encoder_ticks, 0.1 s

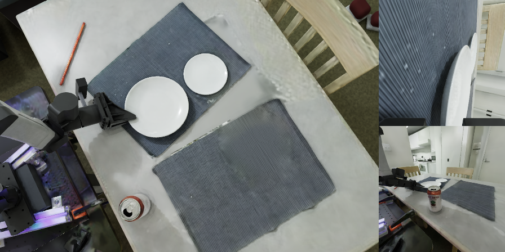R joints 21 122 29 66 24 -78, 404 37 26, 91 -9 -41, 41 -5 91, 7. Camera 469 -217 836, 9 18 -98, 86 -50 -1
2284,3432,2376,2799,2322,1165,7

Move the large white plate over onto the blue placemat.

2281,3429,2372,2791,2317,1163,0
